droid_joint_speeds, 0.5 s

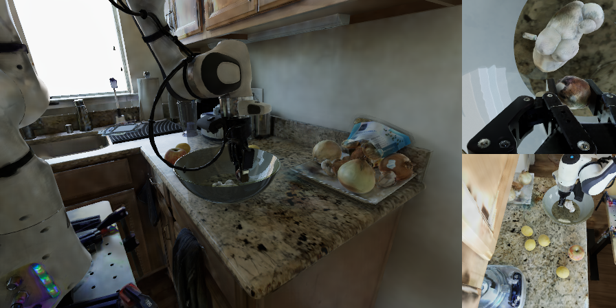R joints -18 5 18 -144 -16 148 27, 455 -17 60, -3 -13 -99, 25 96 -13, 36. Camera 112 -474 348, 52 77 -36, 82 -57 -3

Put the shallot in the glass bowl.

[0.01, 0.07, -0.02, 0.01, -0.06, 0.03, 0.04, 1.00]
